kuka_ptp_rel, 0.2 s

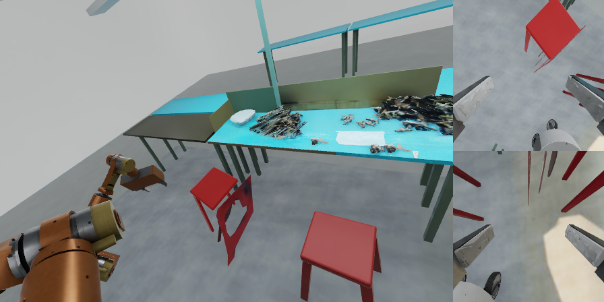R joints 116 -89 -69 -80 12 52 -7, 575 -422 -230, 43 1 -90, 0 -100 -1, 84. L joints 76 55 -136 -109 -31 99 -34, 469 882 163, 28 28 -92, 70 -72 -1, 84. Base. Head 43 41. Camera 286 28 698, 52 67 -54, 60 -73 -33

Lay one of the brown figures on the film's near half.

SET_base({forward 9.8, left -1.5, turn_left -0.82})
